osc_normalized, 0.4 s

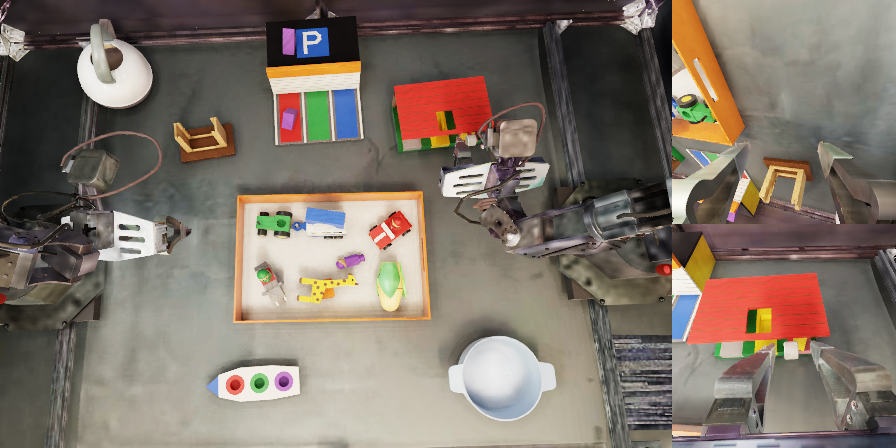R 168 -240 71, 86 6 -50, 7 -100 -1, 37. L 40 255 83, 34 -32 -88, 16 95 -28, 62. Camera -108 -17 725, 22 1 -98, -4 -100 -2

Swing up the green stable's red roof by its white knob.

[0.000, -0.003, -0.004, 0.001, 0.000, -0.004, 0.71, 0.000, 0.000, 0.000, 0.000, 0.000, 0.000, -0.98]
